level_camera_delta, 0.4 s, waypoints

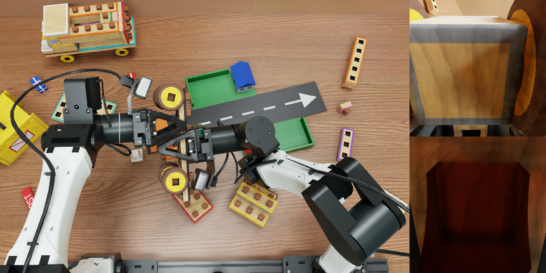R -79 647 209, -97 -13 -19, 20 -88 -44, 28. L -51 630 252, 97 20 16, 25 -86 -44, 51. Camera 899, 0 94 34, 100 0 0

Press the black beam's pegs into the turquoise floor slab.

R500499500500500500472 L500501502499500500501
